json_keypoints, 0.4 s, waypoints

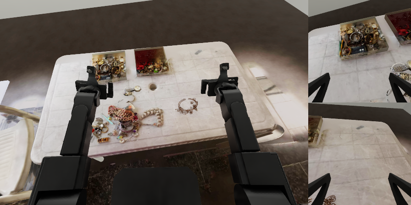R 616 -270 150, 86 -9 -50, -2 -99 14, 99. L 612 269 136, 84 9 -53, 1 -99 -14, 99. Base. Camera 217 27 650, 50 -2 -87, -2 -100 1
{"right": {"points": [512.5, -259.3, 209.9, 617.2, -211.5, 141.3, 614.5, -329.4, 158.5]}, "left": {"points": [511.0, 258.2, 199.9, 612.9, 209.6, 127.6, 611.5, 327.8, 144.9]}, "base": [0.0, 0.0, 0.000]}

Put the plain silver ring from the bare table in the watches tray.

{"right": {"points": [512.5, -259.3, 209.9, 617.2, -211.5, 141.3, 614.5, -329.3, 158.5]}, "base": [20.6, 1.5, -0.014]}
